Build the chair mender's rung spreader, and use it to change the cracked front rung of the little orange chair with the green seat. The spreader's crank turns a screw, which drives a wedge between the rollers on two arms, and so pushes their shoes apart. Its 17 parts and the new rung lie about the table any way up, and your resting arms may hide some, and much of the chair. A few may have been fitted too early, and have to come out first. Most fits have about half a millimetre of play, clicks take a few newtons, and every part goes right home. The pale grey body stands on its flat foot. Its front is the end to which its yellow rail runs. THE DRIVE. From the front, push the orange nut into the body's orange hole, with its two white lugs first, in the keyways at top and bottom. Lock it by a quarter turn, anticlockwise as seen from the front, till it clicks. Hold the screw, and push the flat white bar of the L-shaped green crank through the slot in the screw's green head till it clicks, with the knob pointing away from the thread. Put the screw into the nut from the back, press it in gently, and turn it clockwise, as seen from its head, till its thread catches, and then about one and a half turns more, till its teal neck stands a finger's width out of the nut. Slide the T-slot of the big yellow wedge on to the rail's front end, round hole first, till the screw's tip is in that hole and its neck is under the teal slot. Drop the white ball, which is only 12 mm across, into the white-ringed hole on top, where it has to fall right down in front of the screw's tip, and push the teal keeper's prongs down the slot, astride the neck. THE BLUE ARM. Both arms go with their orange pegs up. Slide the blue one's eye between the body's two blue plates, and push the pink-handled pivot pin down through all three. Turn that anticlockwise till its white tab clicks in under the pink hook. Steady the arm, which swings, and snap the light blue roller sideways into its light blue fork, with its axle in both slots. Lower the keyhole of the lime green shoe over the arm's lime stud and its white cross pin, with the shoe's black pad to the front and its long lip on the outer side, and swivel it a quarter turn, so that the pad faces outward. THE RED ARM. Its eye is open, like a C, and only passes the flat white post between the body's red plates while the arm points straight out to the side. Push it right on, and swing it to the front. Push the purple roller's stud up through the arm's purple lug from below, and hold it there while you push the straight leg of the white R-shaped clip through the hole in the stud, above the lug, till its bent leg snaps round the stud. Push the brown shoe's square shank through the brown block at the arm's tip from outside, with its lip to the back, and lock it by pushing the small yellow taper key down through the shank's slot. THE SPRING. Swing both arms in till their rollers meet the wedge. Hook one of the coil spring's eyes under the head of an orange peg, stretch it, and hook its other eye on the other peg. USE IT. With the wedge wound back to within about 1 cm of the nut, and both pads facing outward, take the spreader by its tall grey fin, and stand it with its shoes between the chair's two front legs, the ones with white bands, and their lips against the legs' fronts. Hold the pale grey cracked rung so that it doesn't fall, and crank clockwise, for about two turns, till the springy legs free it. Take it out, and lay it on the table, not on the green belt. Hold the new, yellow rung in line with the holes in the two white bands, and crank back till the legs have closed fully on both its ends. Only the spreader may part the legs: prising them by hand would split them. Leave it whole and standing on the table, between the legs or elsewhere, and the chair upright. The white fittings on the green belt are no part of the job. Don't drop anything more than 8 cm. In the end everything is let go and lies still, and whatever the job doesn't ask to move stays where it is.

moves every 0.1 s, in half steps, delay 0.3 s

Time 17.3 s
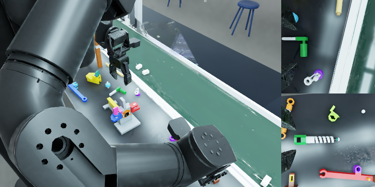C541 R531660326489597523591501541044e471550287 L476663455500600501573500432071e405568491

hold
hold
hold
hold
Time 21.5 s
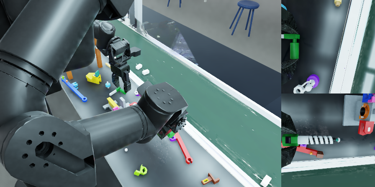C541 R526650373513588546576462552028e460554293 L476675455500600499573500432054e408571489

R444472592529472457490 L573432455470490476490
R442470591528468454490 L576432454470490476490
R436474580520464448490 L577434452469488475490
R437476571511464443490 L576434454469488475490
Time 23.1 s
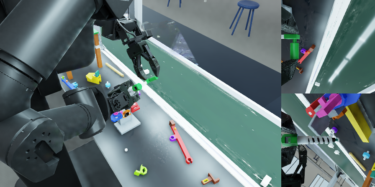C541 R496635415533539586455426550028e451554298 L515636428545574450569436466054e407571488

hold
R502506501501502498490
R502512501501504496490
R501512503498504496490
R501506503
Re507504500
hold
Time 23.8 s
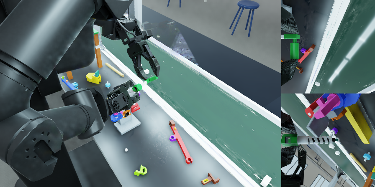C541 R496636415534538586455427551028e450554299 L515635428545574450569436466054e407571488

hold
hold
hold
R503498499
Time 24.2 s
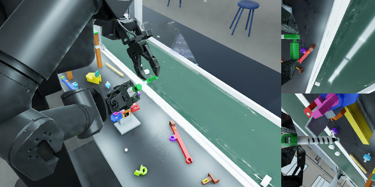C541 R496636415535539585455427552028e450555299 L515635428545574450569436466054e407571488

R504498498
R504498498
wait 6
R501500506
R505502511
R508502510
R508500513
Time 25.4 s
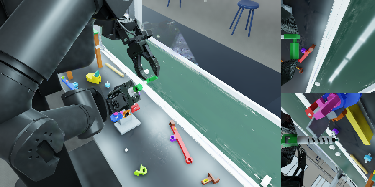C541 R497636415535539585455427552028e450555299 L515635428545574450569436466054e407571488

R508502513
R507502512e516512501
R509502511e519514500
R508502513
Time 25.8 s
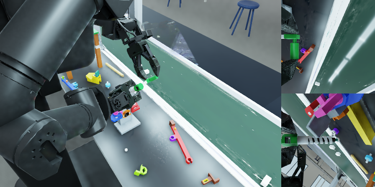C541 R498636417535539585455427552028e451556299 L515635428545574450569436466054e407571488

R508502510
R509502511 L497502498
R510504514 L496502495
R511502512 L496500492
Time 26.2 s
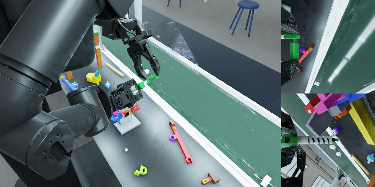C541 R499637419535539585455427552028e453558300 L516635429545574450568435466054e407571489

R500500500 L496498488
R500500500 L495498485
L494498487
L494498487
